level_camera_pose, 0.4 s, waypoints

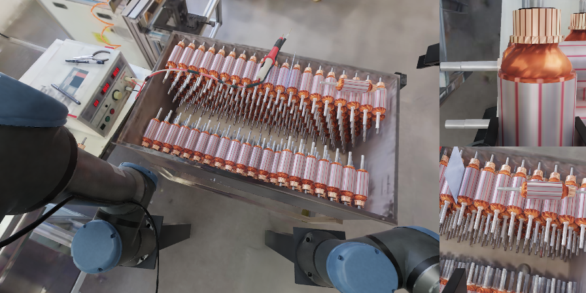R 389 309 261, 6 86 51, 99 -1 -11, 88. L -632 633 182, 0 100 -1, 32 1 95, 48. Camera 793, -4 94 34, 100 4 0
R597577315506586551599499489088 L342658295500600499532501595048

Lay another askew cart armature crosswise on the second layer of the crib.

L342666295501600499532501595008
